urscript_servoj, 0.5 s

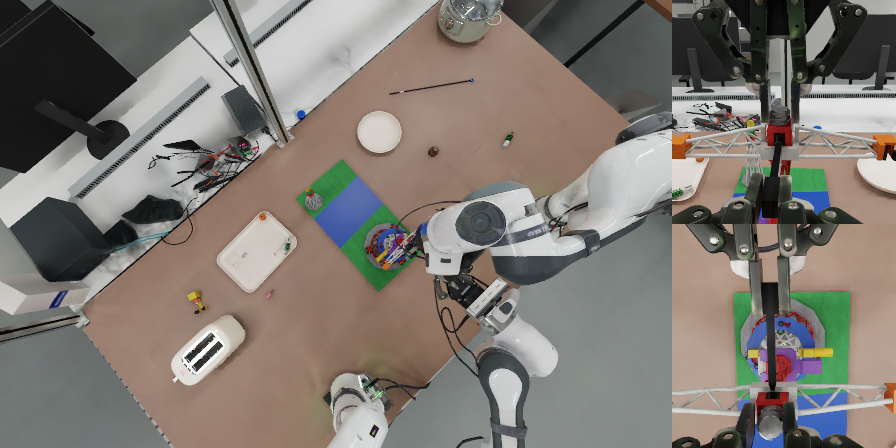R joints 20 10 44 -87 -8 94 -114, 302 0 415, 1 -1 -100, 0 100 -1, 20. L joints 9 -79 -82 -128 -6 136 -75, 216 1 386, 97 3 -26, 3 -100 1, 11. Camera 409 205 1181, 10 -9 -99, -68 -74 0
servoj([0.3469, 0.1755, 0.7748, -1.5123, -0.1458, 1.6403, -1.9839]) # right
rq_move(194) # right
servoj([0.1513, -1.3718, -1.4350, -2.2338, -0.1133, 2.3650, -1.3128]) # left
rq_move(221) # left

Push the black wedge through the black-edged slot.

servoj([0.3490, 0.1773, 0.7746, -1.5107, -0.1484, 1.6409, -1.9848]) # right
rq_move(254) # right
servoj([0.1756, -1.3640, -1.4379, -2.2384, -0.1159, 2.3951, -1.3073]) # left
rq_move(254) # left
